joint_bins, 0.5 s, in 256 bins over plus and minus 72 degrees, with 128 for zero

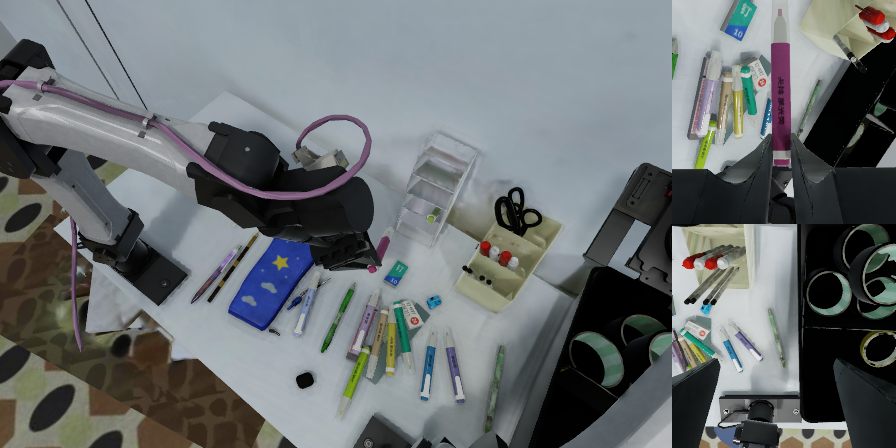R joints -10 86 111 -86 -5 -10, 281 -354 318, 49 -1 -87, 1 -100 1, 87. L joints -69 96 81 -42 -23 -105, 191 -86 184, 54 -33 -77, 50 -62 61, 12. Camera -36 -187 717, 40 28 -87, 58 -82 0

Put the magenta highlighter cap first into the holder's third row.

128 128 128 128 128 128 255 142 131 118 159 145 124 0
